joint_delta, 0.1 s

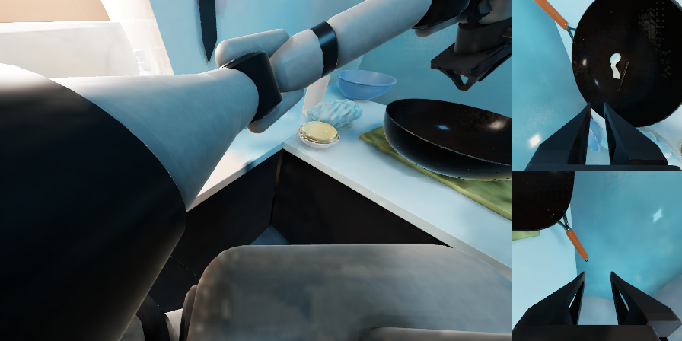R joints 59 49 128 -149 -21 38 -72, 215 -536 236, 49 -86 -13, 19 -4 98, 41. L joints -80 -18 -43 -78 -19 3 -70, 411 -386 214, 14 -67 -73, -17 71 -68, 21. Torso joints 359. Base. Camera 63 61 311, 70 -1 -72, -1 -100 0

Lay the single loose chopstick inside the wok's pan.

R500500500500500500500501 L504505519488488502481501 B500500500
